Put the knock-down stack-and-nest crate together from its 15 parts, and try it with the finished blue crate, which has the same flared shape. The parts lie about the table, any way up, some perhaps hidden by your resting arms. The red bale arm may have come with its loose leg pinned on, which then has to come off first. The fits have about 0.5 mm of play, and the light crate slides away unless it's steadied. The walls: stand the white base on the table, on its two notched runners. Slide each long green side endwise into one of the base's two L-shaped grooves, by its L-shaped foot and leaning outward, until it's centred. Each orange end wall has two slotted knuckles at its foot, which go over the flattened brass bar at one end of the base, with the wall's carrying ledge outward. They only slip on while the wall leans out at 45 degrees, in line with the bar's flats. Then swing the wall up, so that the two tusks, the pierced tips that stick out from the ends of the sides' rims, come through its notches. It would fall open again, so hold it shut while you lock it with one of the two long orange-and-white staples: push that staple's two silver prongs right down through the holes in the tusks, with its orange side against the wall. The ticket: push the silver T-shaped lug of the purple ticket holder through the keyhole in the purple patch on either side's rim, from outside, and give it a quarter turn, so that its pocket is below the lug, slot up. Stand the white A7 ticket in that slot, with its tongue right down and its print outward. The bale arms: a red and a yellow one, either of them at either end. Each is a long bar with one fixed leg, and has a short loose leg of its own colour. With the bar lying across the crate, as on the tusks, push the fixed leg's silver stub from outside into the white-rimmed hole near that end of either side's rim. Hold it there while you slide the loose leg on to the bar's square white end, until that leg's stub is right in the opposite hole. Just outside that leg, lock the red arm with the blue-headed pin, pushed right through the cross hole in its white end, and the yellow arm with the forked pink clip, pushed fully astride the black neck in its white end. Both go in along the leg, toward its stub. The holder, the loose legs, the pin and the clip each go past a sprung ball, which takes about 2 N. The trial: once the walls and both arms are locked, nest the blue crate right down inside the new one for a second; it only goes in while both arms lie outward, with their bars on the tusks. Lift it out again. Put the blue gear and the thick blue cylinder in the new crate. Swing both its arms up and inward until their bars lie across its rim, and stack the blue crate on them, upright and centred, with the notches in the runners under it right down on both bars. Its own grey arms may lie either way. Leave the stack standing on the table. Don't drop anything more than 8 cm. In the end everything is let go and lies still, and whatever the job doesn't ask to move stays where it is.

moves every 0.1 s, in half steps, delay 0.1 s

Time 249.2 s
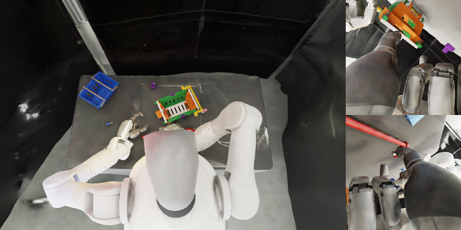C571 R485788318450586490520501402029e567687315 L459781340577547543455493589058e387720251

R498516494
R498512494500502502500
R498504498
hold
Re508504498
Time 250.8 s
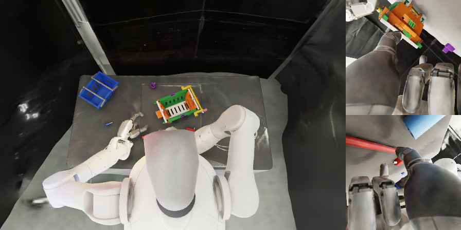C571 R484793317449586491519501402029e569696315 L459781340577547543455493589058e387720251

R498510500500498500500
R496508500
R496508500
R498506498e516518495
R498506498e518520493
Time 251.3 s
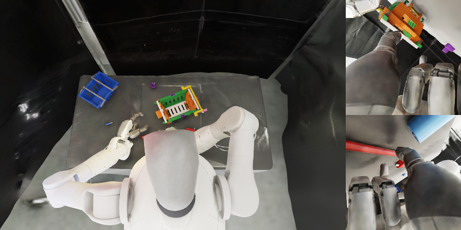C571 R483795317449586491520501402029e569699314 L459781340577547543455493589058e387720251

R500508500
R496506500
R496506500
R496508498
R496508498e512518495
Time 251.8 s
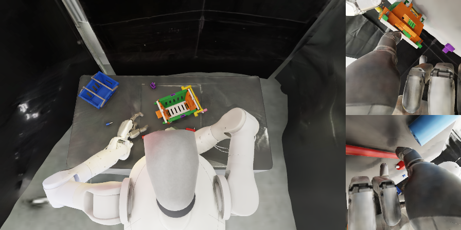C571 R482797317449586491520501402029e571702313 L459781340577547543455493589058e387720251

R496506500e514520493
R500508500
R498506500
hold
hold
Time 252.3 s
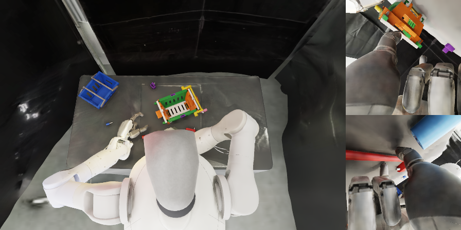C571 R481799317449586491519501402029e572705313 L459781340577547543455493589058e387720251

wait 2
R500500498500500500487
R500500498500500500487
R498502500500500500494
hold
R498500500500500500487e508508496
